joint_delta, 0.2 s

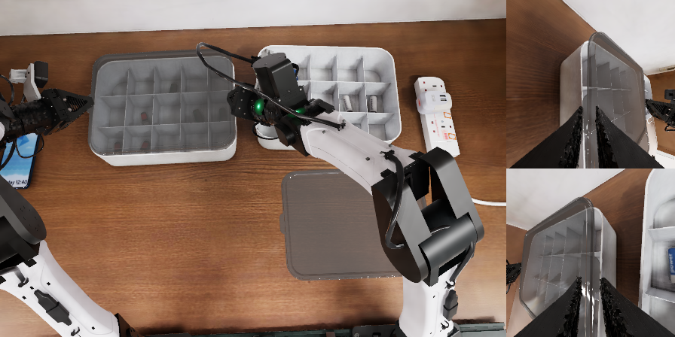R joints 28 121 84 -3 -12 42, 489 52 104, 57 53 -63, 7 -79 -61, 21. L joints 29 130 100 -39 54 6, 495 370 101, 57 -61 -55, -6 -69 72, 18. Camera 66 24 793, 36 0 -93, -4 -100 -1

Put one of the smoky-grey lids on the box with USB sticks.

R498490483510496497499 L499493488511508495498
